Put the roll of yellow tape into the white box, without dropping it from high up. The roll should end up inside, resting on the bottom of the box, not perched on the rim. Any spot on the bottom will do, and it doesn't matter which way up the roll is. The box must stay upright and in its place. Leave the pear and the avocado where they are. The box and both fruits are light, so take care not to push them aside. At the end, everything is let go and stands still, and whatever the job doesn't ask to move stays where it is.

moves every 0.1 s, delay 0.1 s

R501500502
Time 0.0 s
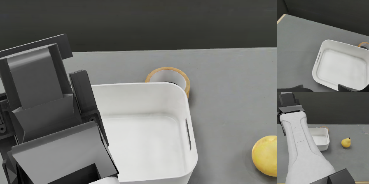C551 R469627327472568568593500537073

R502498509499499499500
R505497520498497498500
R509498532497496497500
R516507541494494496500
R520512548492491496500
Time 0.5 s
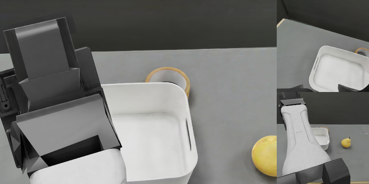C551 R471622335472567569593499538073

R526514555493489497500
R533516560494487498500
R541521562495486499500
R549527562497486500500
R555533559498485501500
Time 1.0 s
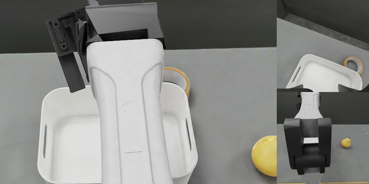C551 R486625360469571563590500544073

R560538553499485502500
R563541546501486504500
R564543538503487505500
R561544529503488505500
R554542521504489505500
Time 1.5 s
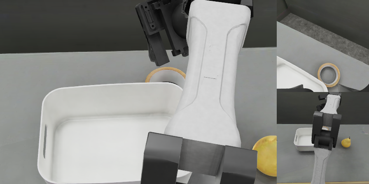C551 R518638383460569561585502553073

R544539514504490504500
R532533508503492504500
R519526504501493503500
R507519502500495503500
R501516501499496503500
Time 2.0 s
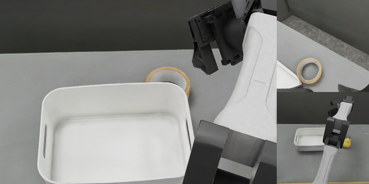C551 R532646387455564562581501558073

R499516500498497503500
R500517499497498502500
R501520498496499502500
R501521498496499502500
R501519498496500502500
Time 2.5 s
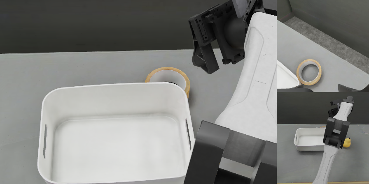C551 R531646388453563562580501560073

R501513498497500502500
R501508497
R501505498
R500504498
R499503498
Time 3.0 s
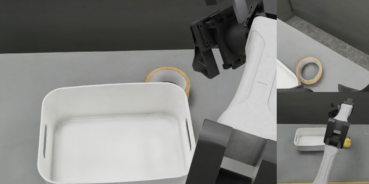C551 R532649388452563561580503561073

R499503499
hold
hold
hold
R498511508501499500468
R495524516501499500468
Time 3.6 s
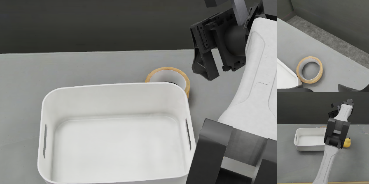C551 R532650388451564560580504561066

R494529517501498501482
R491537516
R485538518500498502500
R483530516501498502500
R477529514499498503500
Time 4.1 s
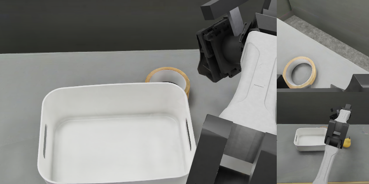C551 R533662394451562562579501561041

R476526514499499503500
R478522513
R480521511497500502500
R484519510
R488514512
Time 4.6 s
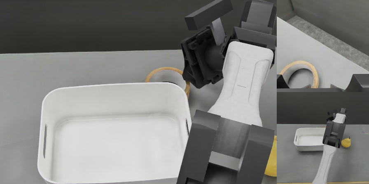C551 R525673398448561559577505563041

R491506514
R495501513502502498500
R497501512502502498500
R497501511502502498500
R496503512
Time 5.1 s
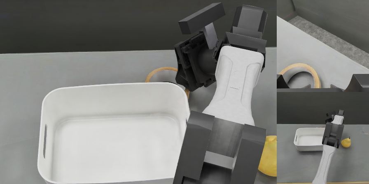C551 R523676400447561559577506563041

R495505512
R495507512
R496505510500501497500
R498503509500502497500
R499502507500502497500
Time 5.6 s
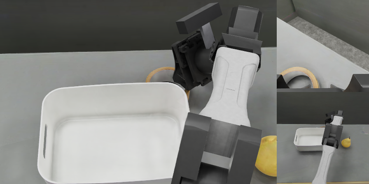C551 R522677403446560559577506564041

R499501506500502497500
R500501506500502497500
R499501505500502497500
R499501503
R499500502
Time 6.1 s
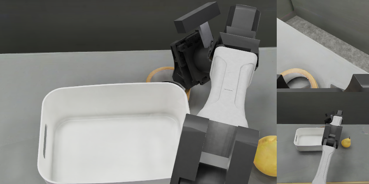C551 R522678403448561560578504563041

hold
hold
hold
hold
hold
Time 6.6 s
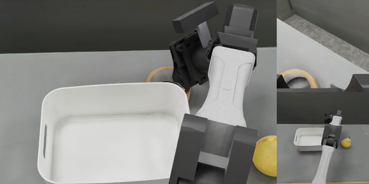C551 R522678404449562560578504562041

hold
R499499501501499500460
R499499500501499500460
R500500500500500500474
R501500499500500500487
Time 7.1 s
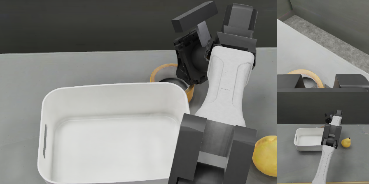C551 R521678404449561560578503562014

R501500499500500500487
R500500499500499501487
R503488504504500500490
R506476509508500499490
R508460513511503499490
R508446513511506500490
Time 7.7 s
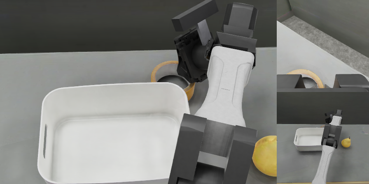C551 R522676407450559564578499562014

R507428511511510501490
R507410510512513501490
R506415507511511500490
R502410500510510500490
R496411495509509500490
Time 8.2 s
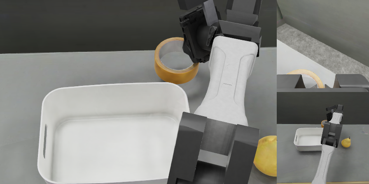C551 R525662411457553573584495553014

R495429494507506500490
R485440484504504500490
R477451475501502501490
R473456470500502501490
R470458468500501500490
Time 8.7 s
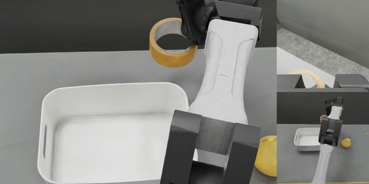C551 R521648406461553576587495549014

R470462466500500500490
R470466465500500500490
R471472464499500500490
R471476464498499500490
R471477464498498500490
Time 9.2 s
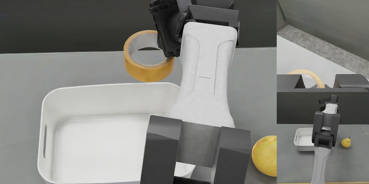C551 R509644393459558570586499551014

R471481464498498500490
R471486463498498500490
R473489465499498501490
R481486475
R486487481
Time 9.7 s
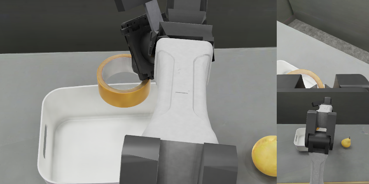C551 R497647379455563563584504555014

R489488484504500500490
R489490483
R489489485503499500490
R490487488503500500490
R492484490504500500490
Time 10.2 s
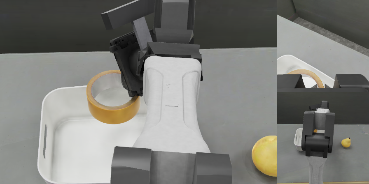C551 R493651374454564562583505556014

R493483491505500500490
R494483491504500500490
R494484491504500500490
R493484491504500500490
R495483492504500500490
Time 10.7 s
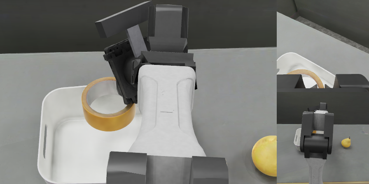C551 R491653372454564561582505557014

R496481495504501500490
R498479497505501500490
R499479497505501500490
R498479496505501501490
R498479496505501501490
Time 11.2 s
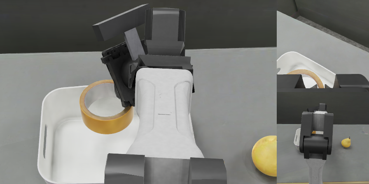C551 R490653371454564561582505557014

R498481497504500500490
R499488499
R499497499
R500502500
R500502500
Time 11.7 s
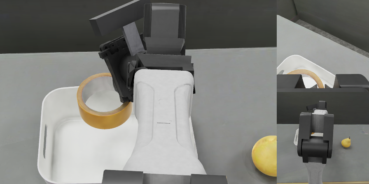C551 R490647370454561564582502557014

R500502500
R500502500
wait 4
R499514498
R498528495
R497543491
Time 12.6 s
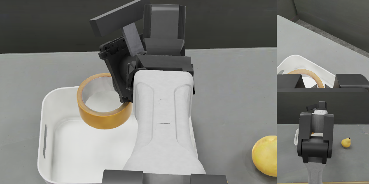C551 R489650371454560565582501557014

R497550489497501501490
R498547491
R499537493497501501490
R499538495495501501490
R499537497496500501490
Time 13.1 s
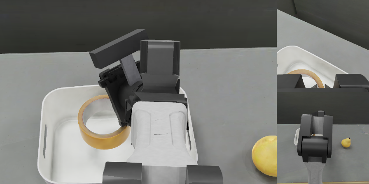C551 R489661368454559566582500557014

R499536498496500501490
R499534496495500501490
R499530496496500501490
R499526497497500501490
R499525496496500501490
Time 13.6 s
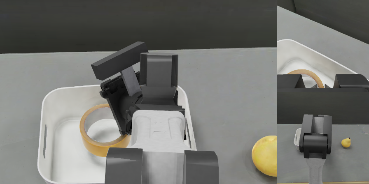C551 R489669369454560566582500557014

R499525495496500501490
R499525495496500501490
R499524495496500501490
R499522495496500501490
R499519495497500501490
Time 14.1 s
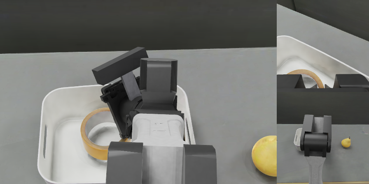C551 R489672369454560565582501557014

R499516495497500501490
R499516495497500501490
R499516495497500501490
R499516495496500501490
R499514495496500501490
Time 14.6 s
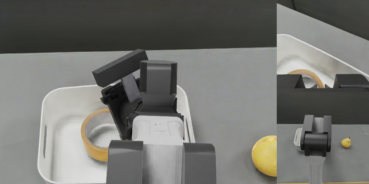C551 R489674369454560565582501557014

R499508497
R499503498
hold
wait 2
R499499500500500500520
R499500500500500500520
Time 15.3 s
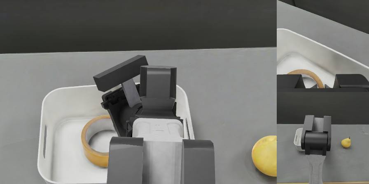C551 R489677368454562564582503557014

R499499500500500500519
hold
hold
hold
hold
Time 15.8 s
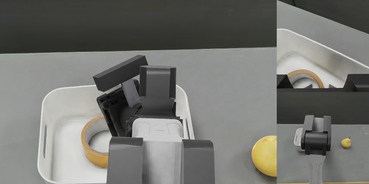C551 R488677368454562564582503557034

hold
R502479497500500500511
R504458494500500500511
R510434492503500499506
R515411498510500499500
R513423507514500499528
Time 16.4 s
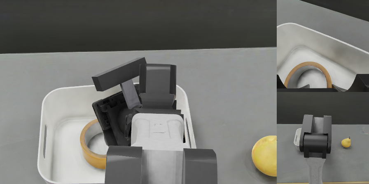C551 R488669360453568556582510556045

R519430499513500499529
R523439485507500499517
R520452487506499499500
R514457503511499498500
R507468508510498498500
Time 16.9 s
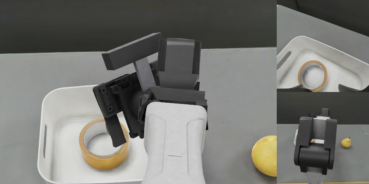C551 R493654356453565560583508556074

R505478505507499498500
R505479505506499498500
R506479505506499499500
R505480505506500499500
R504485504505500499500
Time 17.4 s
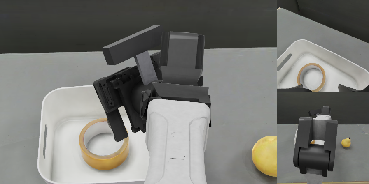C551 R494650357453563562582505557074

R502492502
R501498501
hold
hold
hold
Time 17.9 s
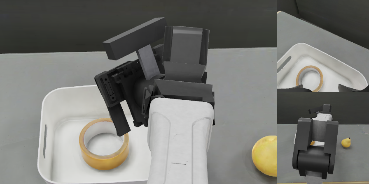C551 R495647358453561564582503557074

hold
hold
hold
hold
hold
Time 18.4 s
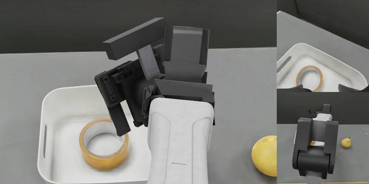C551 R495647358453561564582503557074

hold
hold
hold
hold
hold
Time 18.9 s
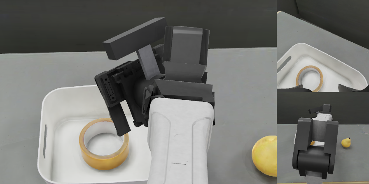C551 R495647358453561564582503557074

done
